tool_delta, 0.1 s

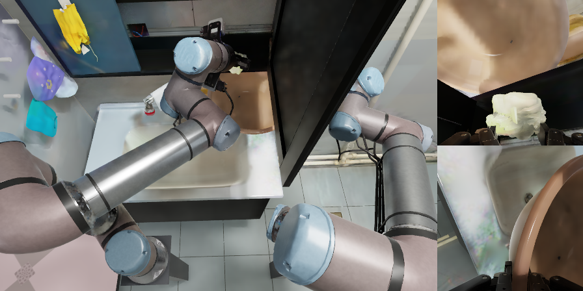R 222 759 562, -51 80 33, -77 -59 23, 16. L 46 599 645, 38 64 67, -87 -1 50, 50. Camera 1008, -2 88 48, 100 2 0

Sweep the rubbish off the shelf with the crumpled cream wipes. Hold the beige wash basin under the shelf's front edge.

R500500500500500500484 L512565498487498489460
